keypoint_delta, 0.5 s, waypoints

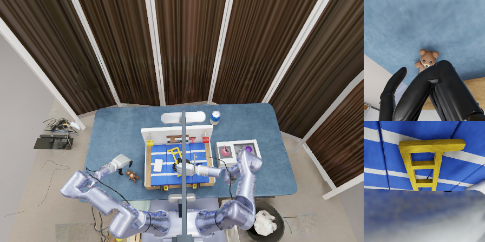R -6 1248 441, -23 76 61, -94 -1 -34, 63, tips -22 83 134, -33 135 147, -31 77 88, -46 80 76, -61 81 63. L -358 1330 416, 26 89 -38, 54 20 82, 57, tips 23 85 126, 42 133 141, 32 81 73, 48 82 65, 64 82 55. Camera 1389, 0 86 51, 100 0 0

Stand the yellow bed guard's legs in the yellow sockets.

R500501504502495509490498498t500501499i500500500m500500500l500500500 L500500500502501503497499496m500500500
